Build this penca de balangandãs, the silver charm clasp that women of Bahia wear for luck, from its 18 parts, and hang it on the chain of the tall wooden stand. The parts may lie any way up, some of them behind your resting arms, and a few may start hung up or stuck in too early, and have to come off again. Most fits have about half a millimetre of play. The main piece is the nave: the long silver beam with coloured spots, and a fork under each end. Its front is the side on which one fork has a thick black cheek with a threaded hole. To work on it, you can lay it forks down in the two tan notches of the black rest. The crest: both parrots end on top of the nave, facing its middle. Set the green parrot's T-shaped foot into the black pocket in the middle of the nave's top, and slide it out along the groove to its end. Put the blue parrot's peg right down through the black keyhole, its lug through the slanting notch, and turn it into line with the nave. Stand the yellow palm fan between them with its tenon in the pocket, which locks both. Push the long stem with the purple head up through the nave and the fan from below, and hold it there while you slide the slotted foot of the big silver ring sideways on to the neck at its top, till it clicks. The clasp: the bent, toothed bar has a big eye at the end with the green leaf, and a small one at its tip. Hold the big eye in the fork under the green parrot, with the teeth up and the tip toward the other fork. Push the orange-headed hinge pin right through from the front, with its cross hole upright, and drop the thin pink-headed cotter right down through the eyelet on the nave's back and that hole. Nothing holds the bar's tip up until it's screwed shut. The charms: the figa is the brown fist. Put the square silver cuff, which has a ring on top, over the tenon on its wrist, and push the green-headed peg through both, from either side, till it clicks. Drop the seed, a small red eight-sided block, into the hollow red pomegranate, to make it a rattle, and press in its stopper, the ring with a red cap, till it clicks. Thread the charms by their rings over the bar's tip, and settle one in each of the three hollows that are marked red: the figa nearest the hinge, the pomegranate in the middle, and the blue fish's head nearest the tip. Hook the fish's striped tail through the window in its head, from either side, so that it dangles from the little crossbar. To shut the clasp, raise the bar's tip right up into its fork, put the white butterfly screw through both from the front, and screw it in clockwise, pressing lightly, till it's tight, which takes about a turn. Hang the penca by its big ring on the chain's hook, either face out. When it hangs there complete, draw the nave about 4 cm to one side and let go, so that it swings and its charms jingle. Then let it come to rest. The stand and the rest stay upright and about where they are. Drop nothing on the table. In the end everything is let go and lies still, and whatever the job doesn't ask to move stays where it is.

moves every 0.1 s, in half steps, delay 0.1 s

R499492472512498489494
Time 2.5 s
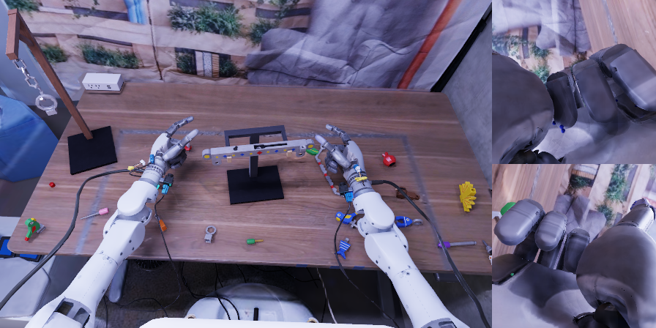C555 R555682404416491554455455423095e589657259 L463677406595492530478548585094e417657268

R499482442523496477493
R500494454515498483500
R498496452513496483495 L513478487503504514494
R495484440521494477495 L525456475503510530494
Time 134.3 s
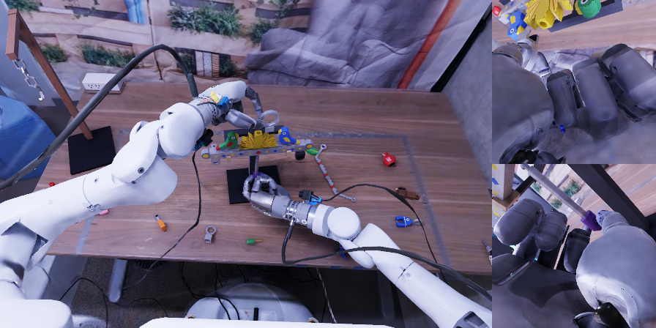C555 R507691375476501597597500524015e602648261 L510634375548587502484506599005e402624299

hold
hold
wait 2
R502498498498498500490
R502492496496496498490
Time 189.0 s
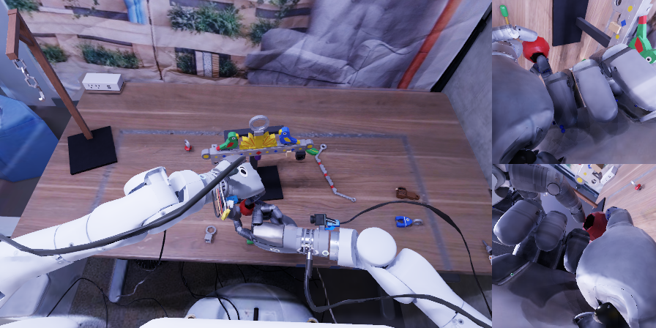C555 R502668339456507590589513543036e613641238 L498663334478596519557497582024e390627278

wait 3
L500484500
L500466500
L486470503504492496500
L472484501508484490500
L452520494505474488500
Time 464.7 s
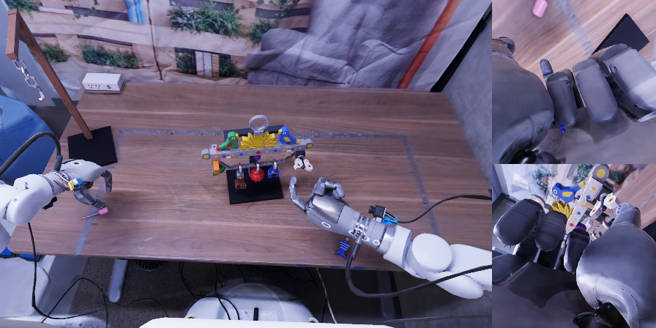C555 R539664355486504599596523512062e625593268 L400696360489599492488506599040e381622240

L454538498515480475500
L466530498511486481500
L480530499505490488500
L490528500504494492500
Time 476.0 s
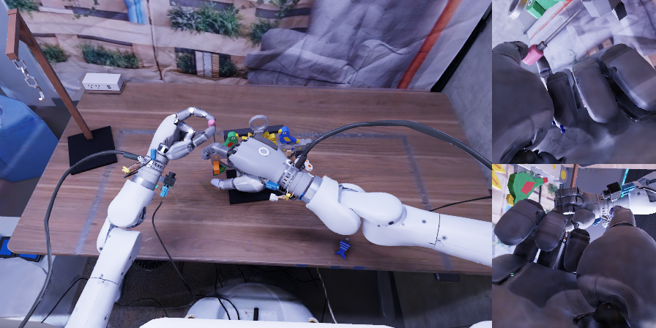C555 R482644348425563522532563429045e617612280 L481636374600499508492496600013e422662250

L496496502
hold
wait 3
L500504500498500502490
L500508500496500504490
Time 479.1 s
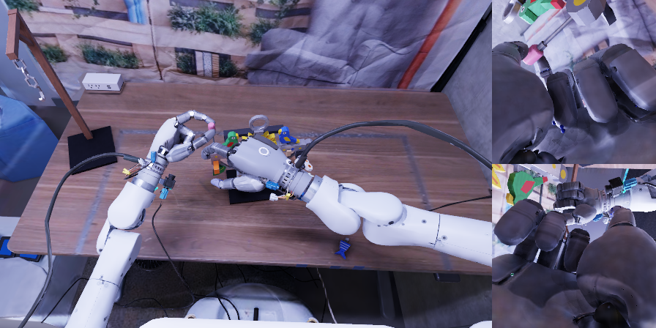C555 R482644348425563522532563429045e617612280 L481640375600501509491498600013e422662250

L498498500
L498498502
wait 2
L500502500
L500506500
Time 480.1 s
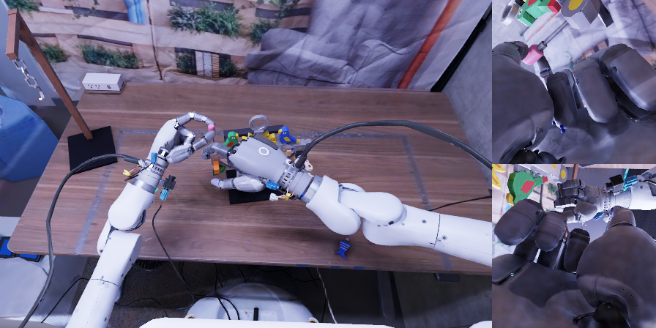C555 R482644348425563522532563429045e617612280 L480641375600501509491497600013e423662250

L500512500
L500522500502498500490
L500528502
L500524502500498500490
L500520502
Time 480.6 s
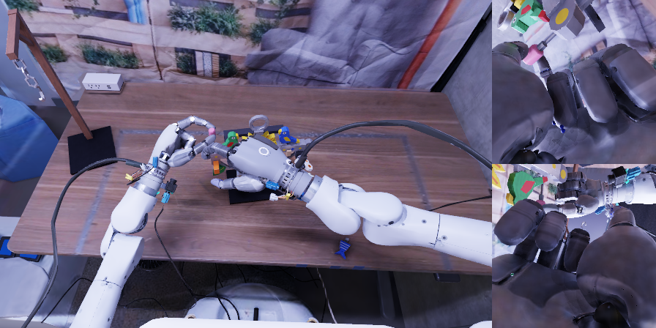C555 R482644348425563522532563429045e617612280 L480644375600501510490496599013e424663251

L500510500500498502490
L500510500
L498512500
L498518500502498500490
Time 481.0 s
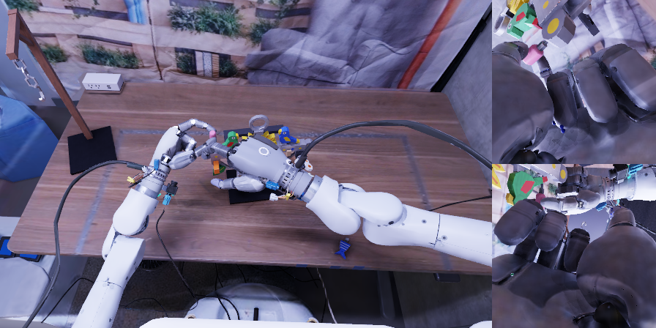C555 R482644348425563522532563429045e617612280 L481647375599502511490496599013e424663251

L500516502
L500510502
L500508502
L498504502
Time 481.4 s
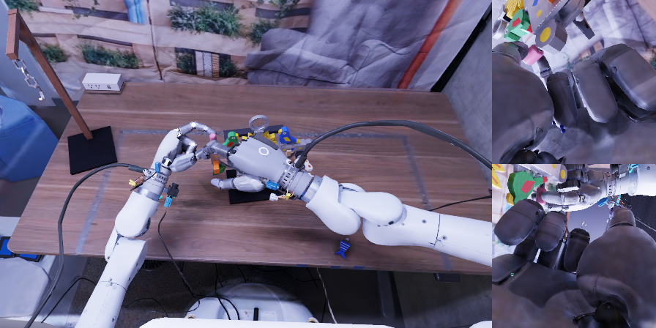C555 R482644348425563522532563429045e617612280 L481649375599502511489495599013e425663252

hold
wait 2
L498500502500500500514
hold
hold
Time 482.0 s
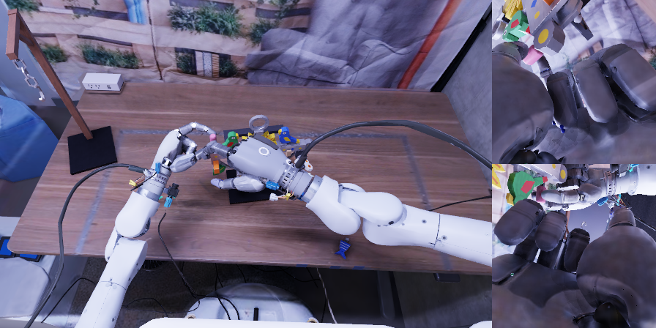C555 R482644348425563522532563429045e617612280 L481649375599502511489495599017e425663252

L500498500500500500493
L500500498500500500492
hold
hold
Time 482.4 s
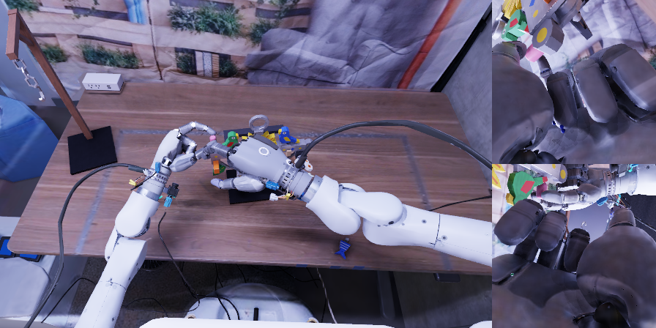C555 R482644348425563522532563429045e617612280 L480649375599502511489495599016e425663252

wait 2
L500502498500500500509
L498504498500500500509
L496506500500500500512
L496508500498500500509
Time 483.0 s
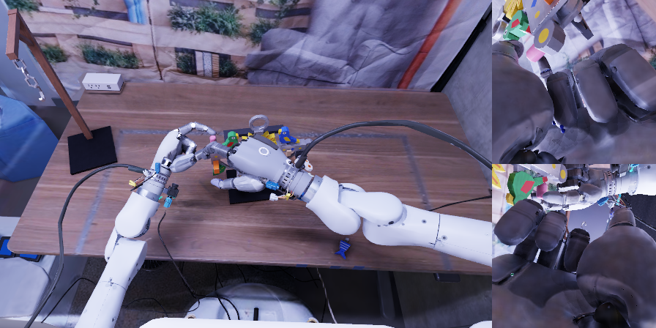C555 R482644348425563522532563429045e617612280 L480650374599502511489495599023e425663252

L498506500500500500505
hold
hold
hold
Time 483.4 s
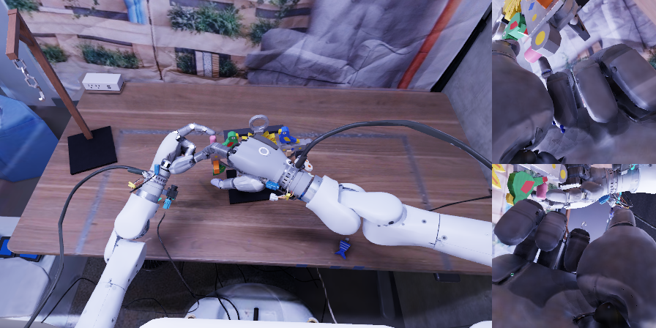C555 R482644348425563522532563429045e617611280 L480651374599502511489495599029e425663252

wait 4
R536474494506492494500
R572446489514486489500
R586440498515488487500
R574452497513490487500
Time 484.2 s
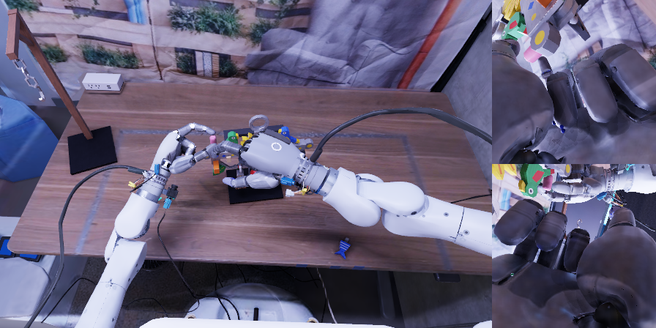C555 R488640346426565520539564434045e620607277 L480650374599502511489495599029e425663252

R568460497511490487500
R544474502508496492500
R548486502507496488500
R562496491507492484500
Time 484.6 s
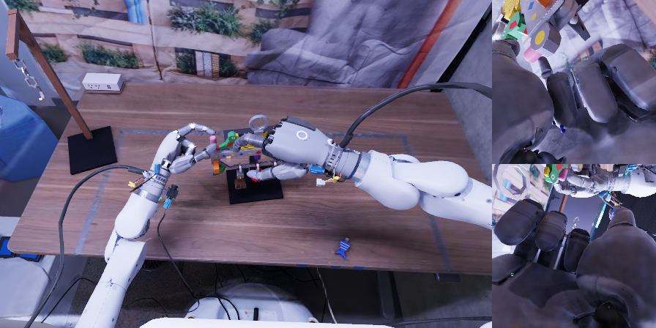C555 R501632345431570519549565442045e625597269 L480650374599502511489495599029e425663252

R578492496509492482500
R578504498507494482500
R574516499507494480500
R574524497505494478500
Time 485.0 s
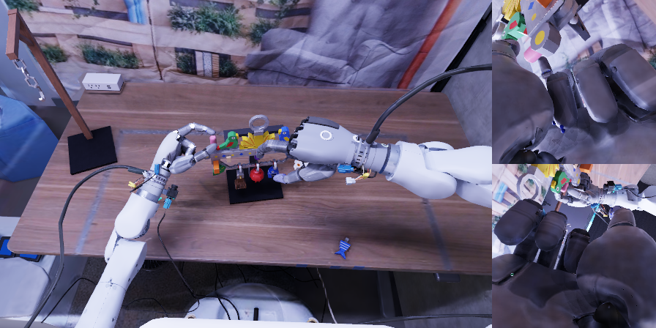C555 R515633342439577519561560448045e627593264 L480650374599502511489495599029e425663252

R546512500503498488500
R542518500501498488500
R550532494501496484500
R564540495501498480500
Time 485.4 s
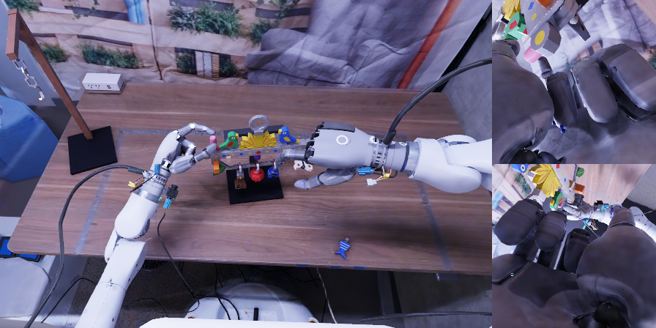C555 R525638341447583517569554452045e628591262 L480650374599502511489495599029e425663252

R540522498501502488500e501540476
R538528496501504488500e501546474
R546542488499502486500e501542474
R563562483497500480500e501530478
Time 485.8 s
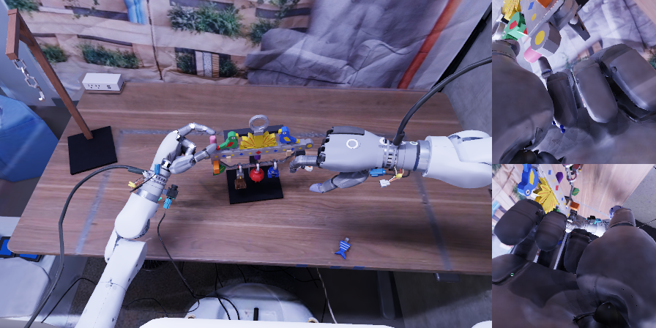C555 R532642341455587517575548454045e628593261 L480650374599502511489495599029e425663252

R549548488497500484500
R540544494497500488500
R538548494495498486500
R548560492495500484500
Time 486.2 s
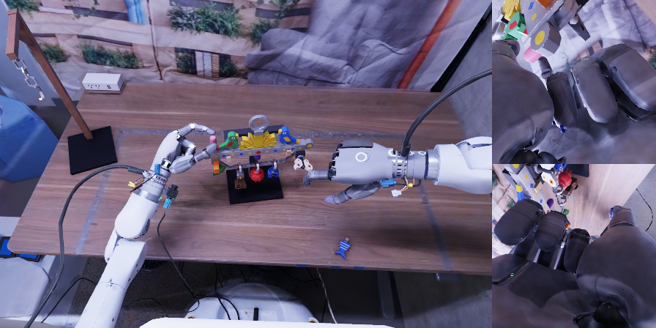C555 R542652339465592515580538454045e628596258 L480650374599502511489495599029e425663252

R528536495498500490500
R526540493496500492500
R532554493493500488500
R540566492491500486500
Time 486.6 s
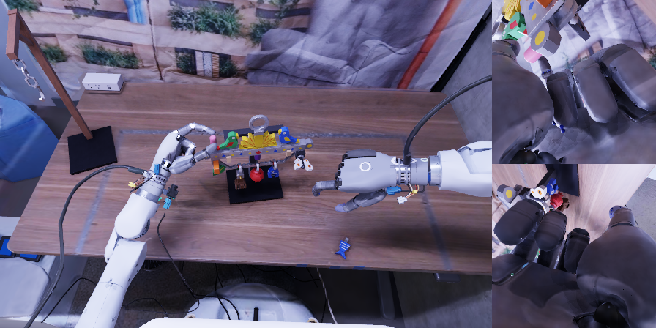C555 R549661338473595513583530453045e628598259 L480650374599502511489495599029e425663252

R524542493496500492500e496524502
R522542495496500492500e496526502
R528554495494500490500
R536568492493500488500
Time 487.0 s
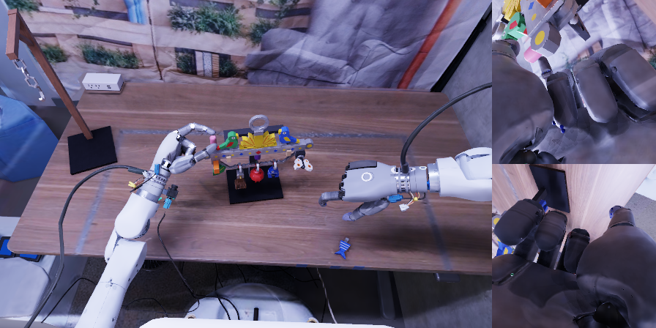C555 R555671337480597510585522453045e627602259 L480650374599502511489495599029e425663252

R522544493496500494500
R518544491494500494500
R524556493494500492500
R532570493491502488500
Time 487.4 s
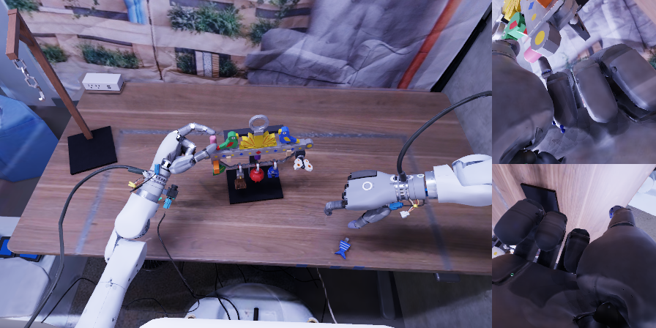C555 R560681337486599507586516452045e626605261 L480650374599502511489495599029e425663252

R518544493494502494500
R518546493494500494500
R524556493494500492500
R528564493492500490500
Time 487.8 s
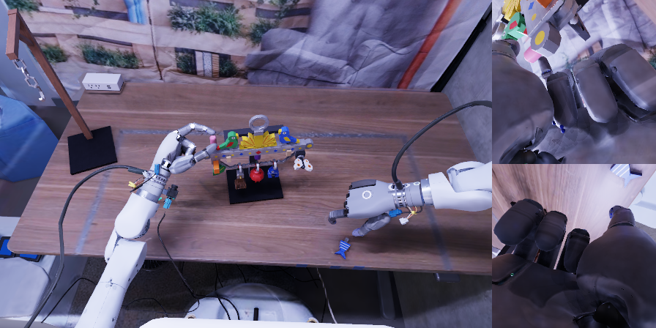C555 R564690336491600504587510451045e625609263 L480650374599502511489495599029e425663252

R518542493494500494500
R510536496
R508534498498502498500
R506536496
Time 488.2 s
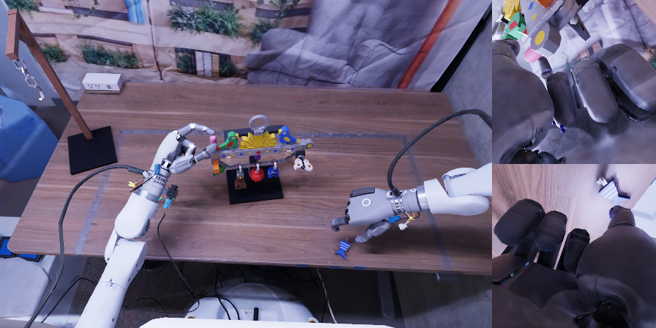C555 R569700335496600500587504451045e623613265 L480650374599502511489495599029e425663252

R506530496498500498500
R504526496498500498500
R504520496
R504518496498500498500
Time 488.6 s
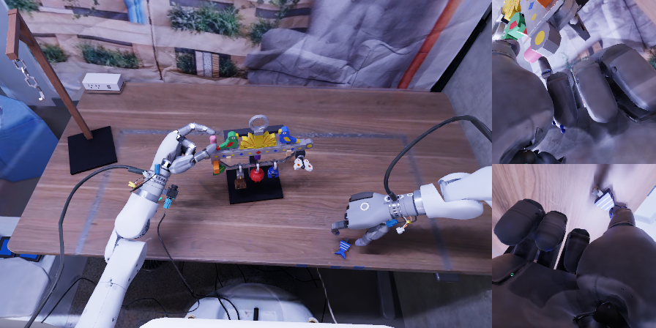C555 R570705335498600499587502451045e622615266 L480650374599502511489495599029e425663252

R504518496
R502518496
R502516496498500500500
R502512496
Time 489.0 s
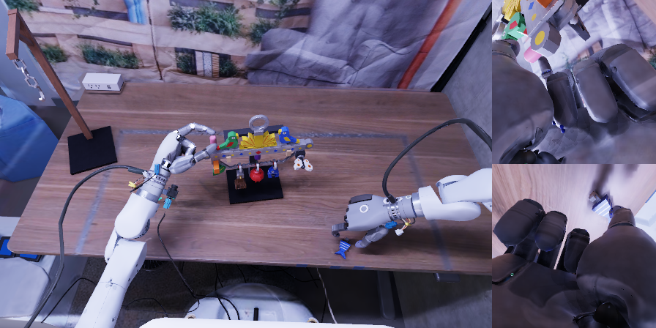C555 R571708335499600499587501451045e622616266 L480650374599502511489495599029e425663252

R500506496
hold
hold
R498516498
R498530498502500498500
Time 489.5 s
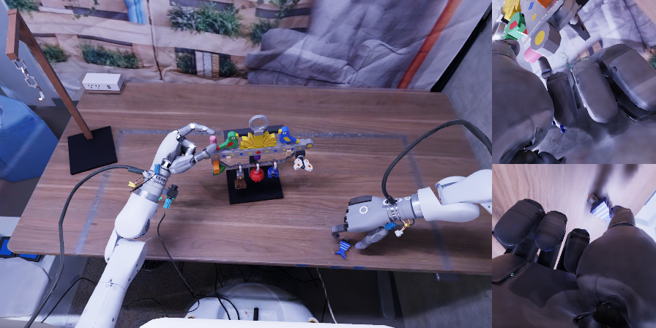C555 R571709335499600498587500451045e621617267 L480650374599502511489495599029e425663252

R498534496
R498528492
R496522494
R500520496
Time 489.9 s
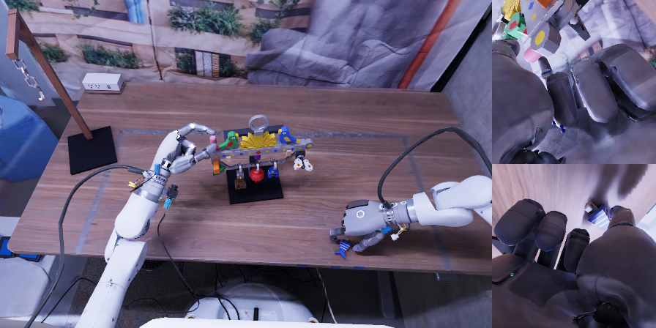C555 R571715335500600499587500451045e620619267 L480650374599502511489495599029e425663252

R500518496
R500518496
R500512496
R498508496500500500488e502492502
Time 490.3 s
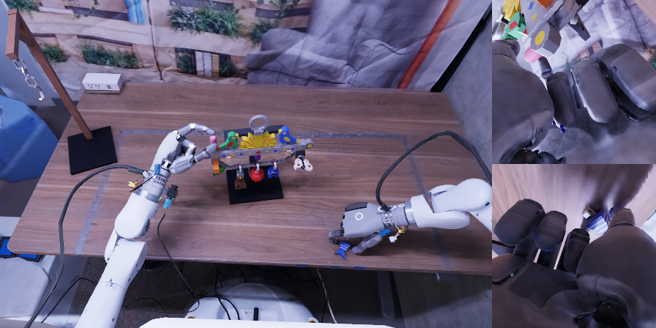C555 R571717335500600499587500451045e620620267 L480650374599502511489495599029e425663252

R498504494500500500488e504490502
R500504492500498498490
R498502494500500500495
R498502494500500500493
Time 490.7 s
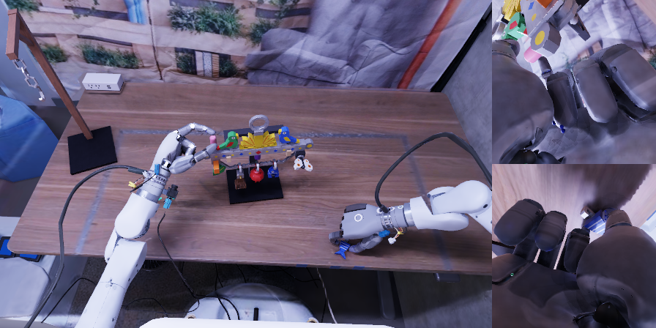C555 R570718334500600500587500451028e620619267 L480650374599502511489495599029e425663252

R498504494
R498502496498500500479
R498502496498500500480
R500502496500500500481
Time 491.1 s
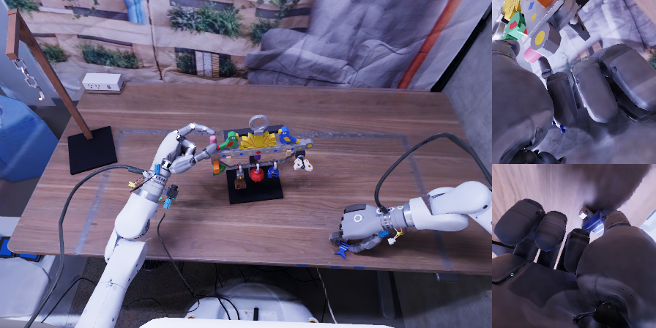C555 R570718334500600500587500451022e620619267 L480650374599502511489495599029e425663252

R500502496500500500481
R500502496
hold
hold
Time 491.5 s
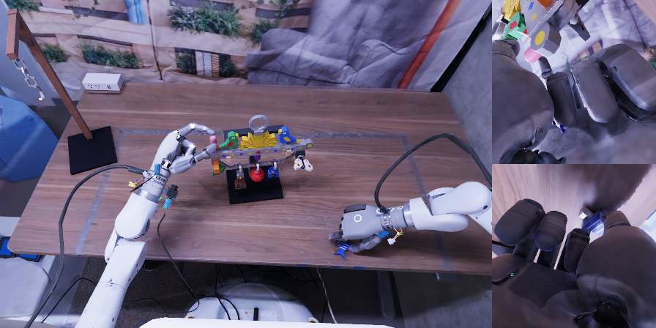C555 R570718334500600500587500451022e621619267 L480650374599502511489495599029e425663252

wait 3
R500486498 L484500499
R500470498 L468500497
R498448506504498500490 L442504493496498500500
R497434516508498500490 L425512489494498500500
R497438518508498500490 L433514487494498500500
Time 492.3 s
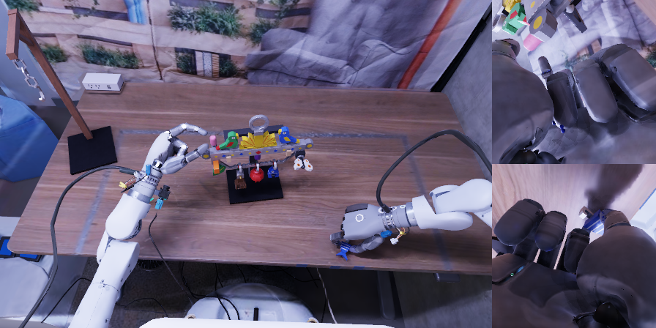C555 R570713332500600499587499451022e622616265 L473650373599501511489496599029e423662251

R491460524514496499490 L437524485490496498500
R485478531522494497490 L437534479484494497500
R479484531524494497490 L433542477482494497500
R485488519516496499490 L455528482488496499500
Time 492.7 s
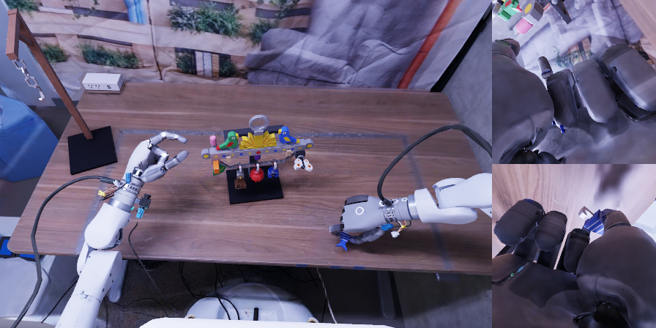C555 R568706336502600509589503454022e624612263 L461655371599500513487504599029e418660246

R485488521516494499490 L455528482488496499507
R483490529522494497490 L445532478486496497507
R475486531526494497490 L433540475482494497500
R483490519518494499490e501510484 L453530482486496499500
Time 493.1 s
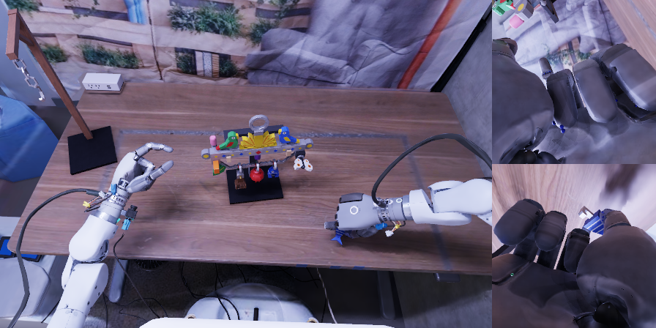C555 R565705340503598522591506458022e625612261 L451660367599499516484513598035e415659240

R483490519516494499490e499514486 L455528482486496497500
R481488529522494499490 L447530480486496495500
R475486533526492497490 L435540475482496497500
R483490519516494497490 L453530482486496499500
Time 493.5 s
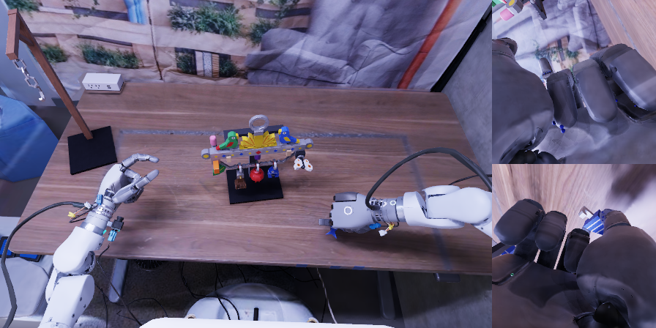C555 R562705345504594535593510463022e625613258 L441666364598497519483523596035e412656235

R483490519516496499490 L451528482486496499500
R483488529522494499490e497518484 L445532478486496497500
R477488529526492499490e495524484 L433538477482494497500
R479490521518496499490 L453530484486496499500
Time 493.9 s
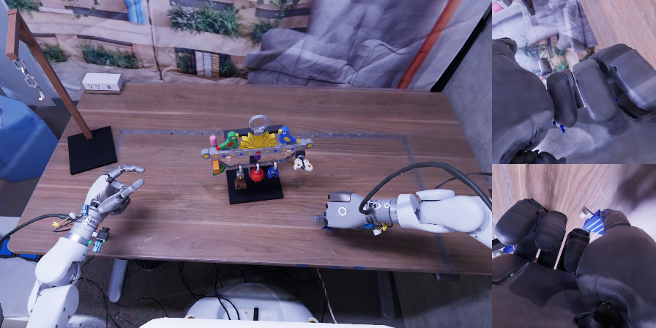C555 R559704349504588547594512469022e625614256 L431672360598497521481533592035e409654231

R475488527522494499490 L478514491
R472486541532490497490 L494502496
R462484544538488496490 L496500498
R460486538538488496490e487540485 L496500498
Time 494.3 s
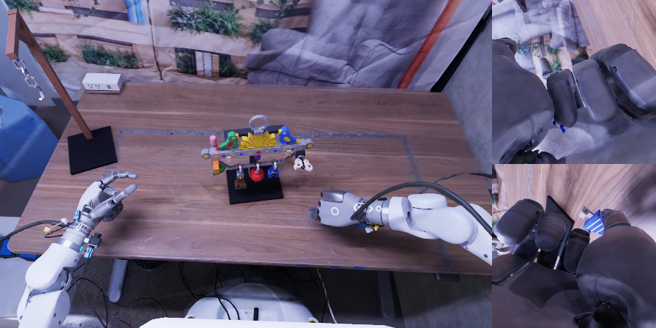C555 R555703355504578563596514477022e624618254 L428674359597498522480537591035e407653229

R460488536536486496490e483546485
R462486540536488498490
R464484546538490498490
R466490542538490496490
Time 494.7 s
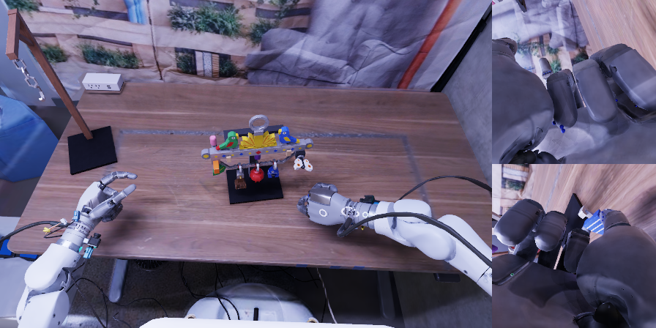C555 R547700363500558581598514489022e621626252 L427674358597498522480537591035e407653229

R466492540536488496490
R466492540536488496490
R468490543536488496490
R466488546536488496490
